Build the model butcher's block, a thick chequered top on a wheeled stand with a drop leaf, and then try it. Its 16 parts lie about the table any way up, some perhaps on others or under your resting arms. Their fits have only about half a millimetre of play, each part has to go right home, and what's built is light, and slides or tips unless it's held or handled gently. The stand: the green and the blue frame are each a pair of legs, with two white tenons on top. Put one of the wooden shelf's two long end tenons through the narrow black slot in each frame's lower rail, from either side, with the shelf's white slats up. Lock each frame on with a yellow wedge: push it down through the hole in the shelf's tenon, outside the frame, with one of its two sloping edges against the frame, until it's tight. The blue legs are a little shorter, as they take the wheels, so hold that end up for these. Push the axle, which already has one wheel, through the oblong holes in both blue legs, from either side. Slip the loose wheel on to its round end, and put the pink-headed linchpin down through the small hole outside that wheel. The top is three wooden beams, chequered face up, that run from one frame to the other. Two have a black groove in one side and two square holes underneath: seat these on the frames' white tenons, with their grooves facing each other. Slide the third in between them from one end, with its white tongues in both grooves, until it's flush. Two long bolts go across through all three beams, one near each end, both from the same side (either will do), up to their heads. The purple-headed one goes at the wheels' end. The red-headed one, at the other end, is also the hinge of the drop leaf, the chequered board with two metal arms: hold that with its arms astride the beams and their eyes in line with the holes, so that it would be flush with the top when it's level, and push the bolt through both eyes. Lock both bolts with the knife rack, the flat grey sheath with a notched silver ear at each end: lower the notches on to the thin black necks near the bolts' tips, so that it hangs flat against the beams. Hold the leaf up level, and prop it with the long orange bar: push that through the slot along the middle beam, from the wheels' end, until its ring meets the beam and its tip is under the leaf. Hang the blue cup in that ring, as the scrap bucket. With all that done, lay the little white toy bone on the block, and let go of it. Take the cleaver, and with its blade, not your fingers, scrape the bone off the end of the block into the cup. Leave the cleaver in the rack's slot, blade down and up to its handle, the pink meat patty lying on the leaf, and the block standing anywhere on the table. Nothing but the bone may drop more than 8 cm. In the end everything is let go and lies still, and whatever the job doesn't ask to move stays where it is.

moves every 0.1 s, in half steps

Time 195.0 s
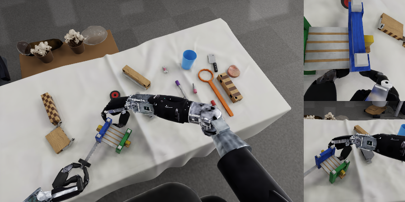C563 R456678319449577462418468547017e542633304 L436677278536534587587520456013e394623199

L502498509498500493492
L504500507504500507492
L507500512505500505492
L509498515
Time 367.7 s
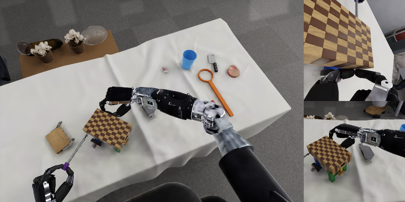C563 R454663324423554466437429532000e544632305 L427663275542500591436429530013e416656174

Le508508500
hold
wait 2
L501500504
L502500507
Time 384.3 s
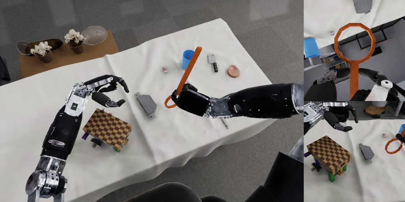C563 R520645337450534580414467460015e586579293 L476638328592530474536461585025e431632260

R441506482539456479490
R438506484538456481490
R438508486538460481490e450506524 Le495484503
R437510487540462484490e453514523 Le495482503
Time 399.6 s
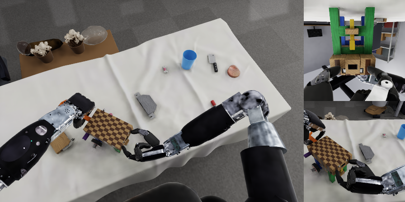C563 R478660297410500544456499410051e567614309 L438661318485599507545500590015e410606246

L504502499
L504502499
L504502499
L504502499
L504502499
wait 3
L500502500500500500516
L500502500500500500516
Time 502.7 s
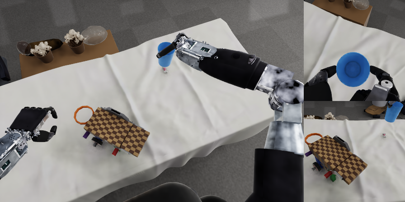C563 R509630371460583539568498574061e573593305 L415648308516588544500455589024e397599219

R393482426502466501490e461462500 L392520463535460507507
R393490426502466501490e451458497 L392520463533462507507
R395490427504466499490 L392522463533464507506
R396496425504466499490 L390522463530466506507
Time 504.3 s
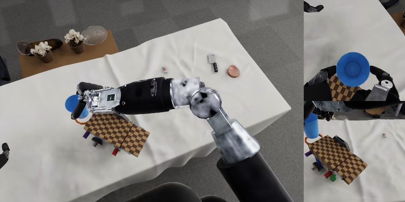C563 R438636321442581507504495600061e526588299 L374654295481560578472421554033e394606203

R498508499
hold
hold
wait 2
R501512502501500498490
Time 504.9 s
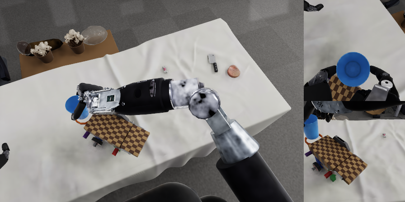C563 R437637321443582507504494600061e526589299 L374654295481560578472421554033e394606203

R501526502
R500540500500500494490
R500546500500500492490
R498528499
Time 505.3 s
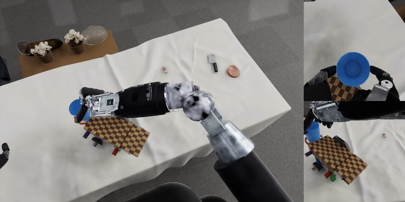C563 R437645321446584507503494600061e524592299 L374654295481560578472421554033e394606203

R498524499499500496490
R498528499500500494490
R501530498500500494490e486506492
R501518498e487500493
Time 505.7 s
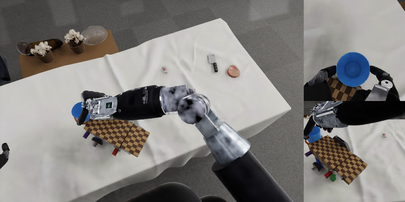C563 R437650321449586507503494600061e521594298 L374654295481560578472421554033e394606203

R498512499
R498514499499500498490
R501514498
R501510498
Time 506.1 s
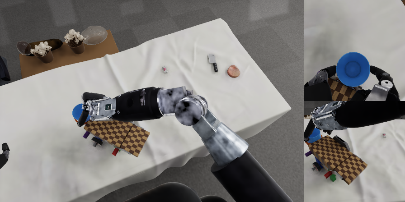C563 R437652321450586506503495600061e520595298 L374654295481560578472421554033e394606203

R502510501
R502512501
R502512501
R500508500
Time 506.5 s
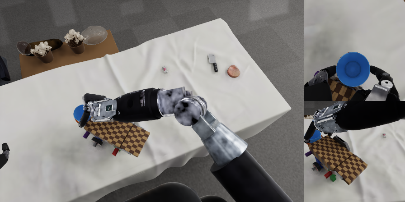C563 R437654321450586506503495600061e520596298 L374654295481560578472421554033e394606203

R500504500
hold
hold
hold
R500502500500500500517
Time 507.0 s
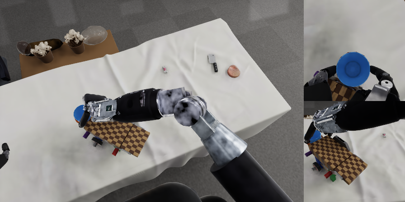C563 R437655321450586506503495600061e520596298 L374654295481560578472421554033e394606203

R500502500500500500517
R500500500500500500512
R500500500500500500505
hold
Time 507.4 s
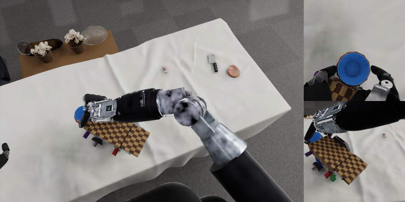C563 R437655321450586506503495600066e520596298 L374654295481560578472421554033e394606203

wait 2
R500490500
R500482500
R500458500
R499440498
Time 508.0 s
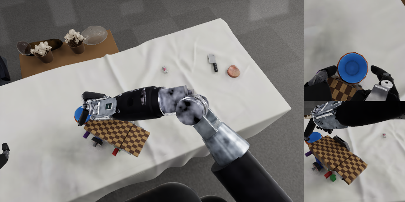C563 R438651321450587506503494600066e521594298 L374654295481560578472421554033e394606203

R498458499
R499486498
R501500496
hold
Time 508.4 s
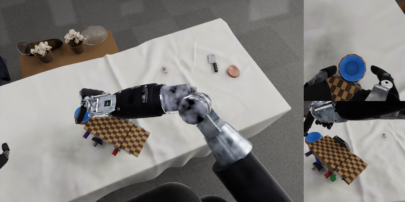C563 R438646321450586506503494600066e522591297 L374654295481560578472421554033e394606203

hold
hold
R512482509505498497500
R525464521508494492500
R556464548517486484500
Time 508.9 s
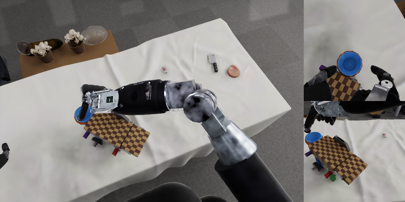C563 R442642324454588507498491600066e525587297 L374654295481560578472421554033e394606203

R580476567525478478500
R590486575529476475496
R588492573532474471500
R588496573534470466500
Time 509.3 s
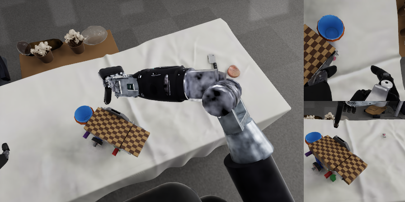C563 R460640338470593520474472592066e533579298 L374654295481560578472421554033e394606203

R590496574536468464500
R590496574539468463494
R591498572539466461494
R589504571541464461494e533498509
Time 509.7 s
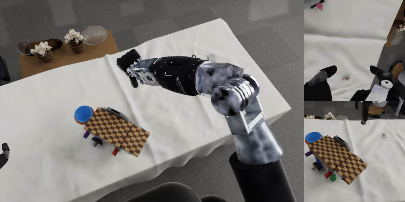C563 R476639352486591539446460574063e537575297 L374654295481560578472421554033e394606203

R589508571542464459500e535506516
R589522569537466460495
R590528567539464461500
R584546564537466460495
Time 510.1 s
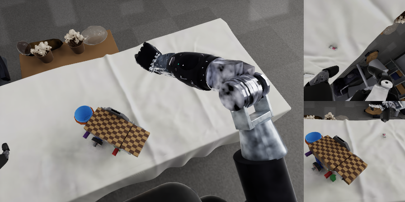C563 R496643368498575567414465537054e543578300 L374654295481560578472421554033e394606203

R579560560537468462500
R566582548534468466500
R556596540532470467500
R544606530529474468494
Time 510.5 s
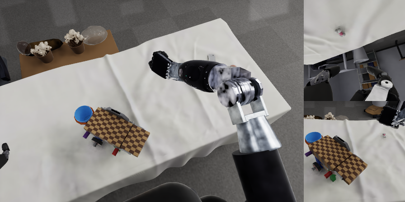C563 R509659379496554584402483507049e547592306 L374654295481560578472421554033e394606203

R536610526526476472494
R525594521519478476500
R520576518516482479500
R509552519511490490500
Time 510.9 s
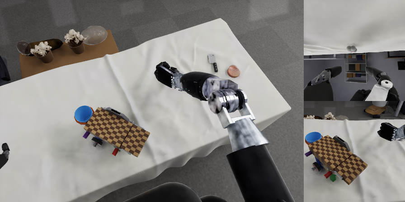C563 R513676384492542590400499491045e547608309 L374654295481560578472421554033e394606203

R504542516
R499520510
R499508502e510514501
Re510504501
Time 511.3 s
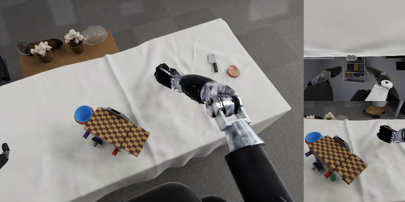C563 R513680385491542590400499490045e547615309 L374654295481560578472421554033e394606203

R504502501
hold
hold
hold
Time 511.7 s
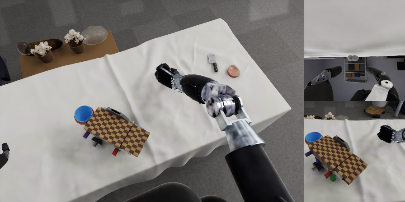C563 R514680385491542590400499491045e547616309 L374654295481560578472421554033e394606203

hold
R500510506499500498500
R501520513
R499522510
R500516506
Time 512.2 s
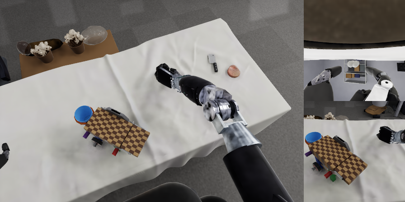C563 R514683387492543590400500491045e547620308 L374654295481560578472421554033e394606203

R500512506
R500512506e510532494
R500512506e512532495
R505510505
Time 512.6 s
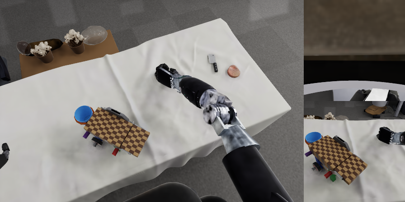C563 R514685389492542590400500491045e547627307 L374654295481560578472421554033e394606203

R501506504500502500484
R501506504500502500484
R501506504500500500482
R501506504499500502487
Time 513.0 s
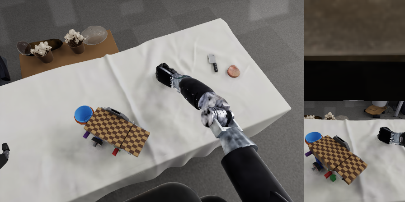C563 R514686390492542590400500491016e547630306 L374654295481560578472421554033e394606203

R499504502499500502485
R500504500498500499489
hold
hold
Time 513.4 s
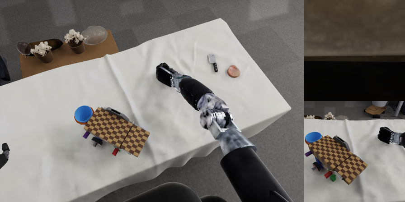C563 R514686391492542590400500491009e546631306 L374654295481560578472421554033e394606203

hold
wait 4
R500484494
R498468491
R498446485
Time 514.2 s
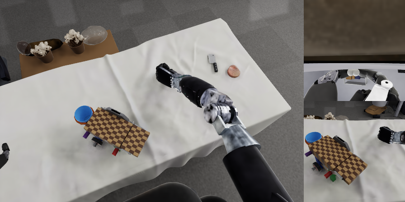C563 R514683388492544590400500491009e548624308 L374654295481560578472421554034e394606203

R497432481
R497452489
R499478502e516488502
R501494502e512504501
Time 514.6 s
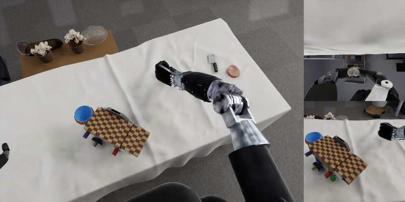C563 R513676386491543590400500490009e552614310 L374654295481560578472421554034e394606203

R505496503
R503494505
R501494504
R501496502
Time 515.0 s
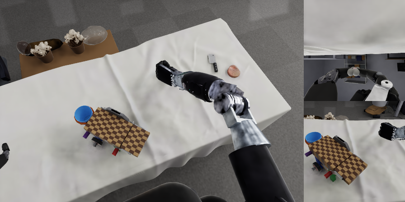C563 R513676386492543590400500491009e552614310 L374654295481560578472421554034e394606203

hold
hold
hold
hold
R489458489500494500496
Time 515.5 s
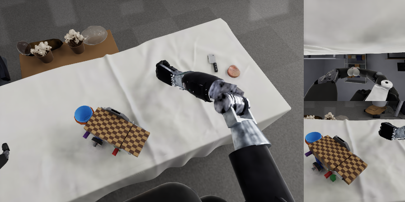C563 R513675385491543590400500490009e553612309 L374654295481560578472421554034e394606203

R478418475498486499496
R472392472498482499496
R471390468499480498496
R458402454499476498496
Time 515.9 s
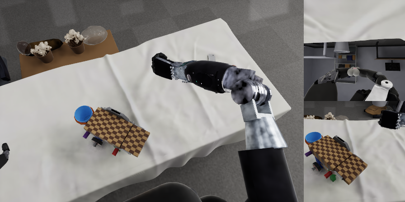C563 R508657380482545587402501479009e557596308 L374654295481560578472421554034e394606203

R449414441497474497496
R437436427497472497496
R430450421496470499496e506462485
R426470414495470497496e497472489
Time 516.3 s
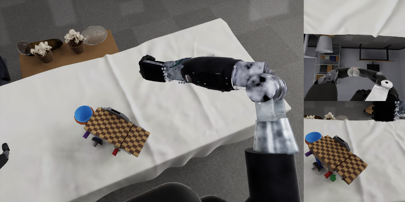C563 R495643365465548580409503459009e558584304 L374654295481560578472421554034e394606203

R426480414497470497496
R422490411495468497496
R423496409495468497496
R421500409495468497496
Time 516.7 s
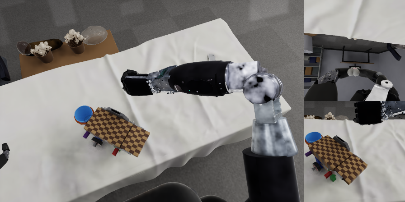C563 R477640345448552568422503438009e553580302 L374654295481560578472421554034e394606203

R421502409495470497496
R423504409495472497496
R423506409495472497496
R424510412497474497496e436494483
